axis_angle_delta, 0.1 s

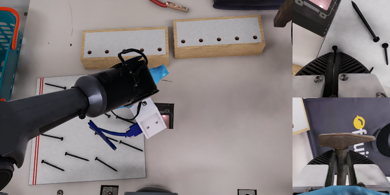R 400 -248 147, 98 5 -20, 21 -11 97, 20. L 289 99 17, 31 16 -94, -52 85 -3, 2. Camera 1 -1 708, 37 8 -93, 4 -100 -7

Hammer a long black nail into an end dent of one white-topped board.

right position: 0.0 0.0 0.0; gripper: 0.0
left position: -0.3 0.1 1.8; rotation: -0.76 -0.57 0.30 4.2; gripper: 0.0
